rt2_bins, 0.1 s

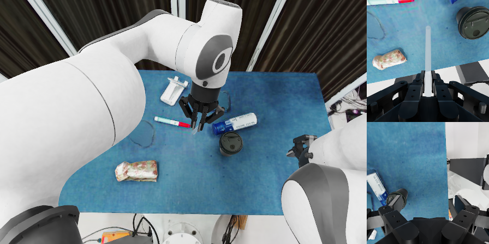R 331 -247 313, 2 1 -100, -100 0 -2, 85. L 460 -9 249, -44 8 -90, -19 -98 1, 10. Camera 208 7 860, 39 4 -92, 11 -99 0

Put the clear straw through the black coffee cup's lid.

0 128 128 128 128 128 128 0 129 121 127 128 132 130 254
